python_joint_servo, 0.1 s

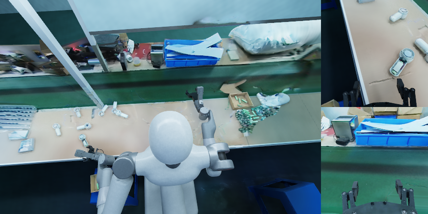R joints 0 10 1 -103 11 28 5, 570 -233 843, 96 12 -26, 12 -99 -2, 70. L joints 62 24 -30 -127 -71 -8 56, 146 592 778, 31 79 -52, 95 -27 16, 70. Camera -108 49 1897, 46 -1 -89, -7 -100 -2
right.servo_j([-0.005, 0.170, 0.011, -1.795, 0.185, 0.481, 0.086])
right.gripper.move(0.070)
left.servo_j([1.083, 0.419, -0.518, -2.225, -1.246, -0.137, 0.981])
left.gripper.move(0.070)

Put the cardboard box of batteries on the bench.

left.servo_j([1.219, 0.435, -0.590, -2.282, -1.354, -0.201, 1.097])
